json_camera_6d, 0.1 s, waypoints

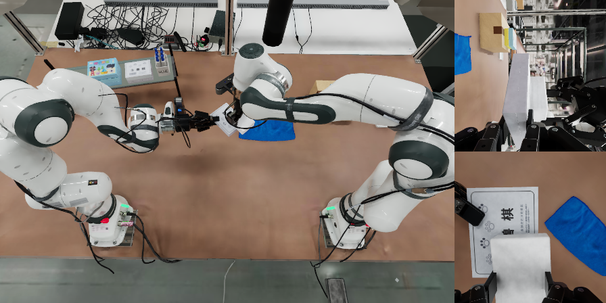R 55 -130 996, -3 42 91, 75 -59 30, 59. L -45 -130 1035, 100 -7 5, 2 -40 -91, 25. Camera 1159, 2 -40 -91
{"right": {"position": [0.055, -0.130, 0.996], "rotation": [-0.662, -0.688, 0.298, 0.749, -0.590, 0.302], "gripper": 0.059}, "left": {"position": [-0.045, -0.130, 1.035], "rotation": [-0.079, -0.912, 0.402, 0.019, -0.404, -0.914], "gripper": 0.025}}

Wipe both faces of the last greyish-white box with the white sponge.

{"right": {"position": [0.060, -0.129, 0.996], "rotation": [-0.658, -0.693, 0.295, 0.753, -0.597, 0.277], "gripper": 0.020}, "left": {"position": [-0.045, -0.129, 1.034], "rotation": [-0.077, -0.911, 0.406, 0.019, -0.409, -0.912], "gripper": 0.000}}
